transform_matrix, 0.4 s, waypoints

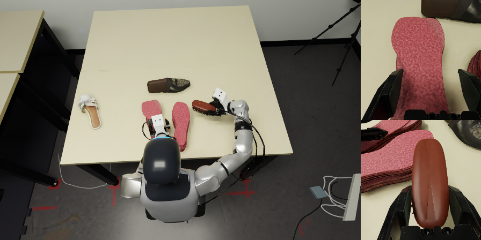R 365 -193 159, 38 72 -59, 88 -47 0, 43. L 343 55 84, 88 17 -45, 19 -98 0, 69. Camera -139 -43 1031, 46 -1 -89, -5 -100 -1
right matrix: 0.275 0.884 0.377 0.365 0.516 -0.467 0.718 -0.193 0.811 -0.003 -0.585 0.159; gripper: 0.043
left matrix: 0.436 0.195 0.879 0.343 0.089 -0.981 0.173 0.055 0.895 0.003 -0.445 0.084; gripper: 0.069

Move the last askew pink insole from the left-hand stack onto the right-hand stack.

right matrix: 0.276 0.884 0.378 0.365 0.515 -0.468 0.718 -0.193 0.811 -0.003 -0.584 0.159; gripper: 0.000
left matrix: 0.433 0.229 0.872 0.345 0.104 -0.973 0.204 0.064 0.896 0.003 -0.445 0.068; gripper: 0.070
